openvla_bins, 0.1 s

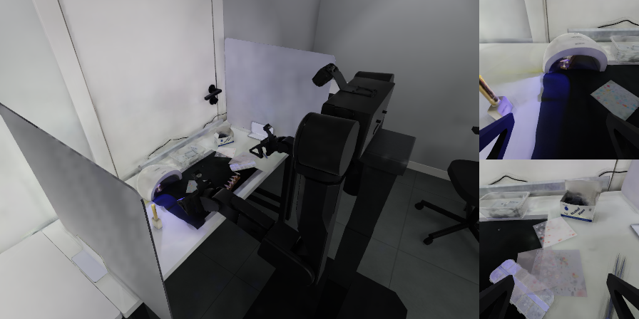R 86 -63 1278, -76 3 65, 58 -43 69, 99. L -187 133 972, -76 -1 65, 58 -45 68, 99. Camera 760, 0 -83 -56

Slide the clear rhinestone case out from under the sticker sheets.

128 129 128 126 124 116 158 128 128 128 128 128 128 253
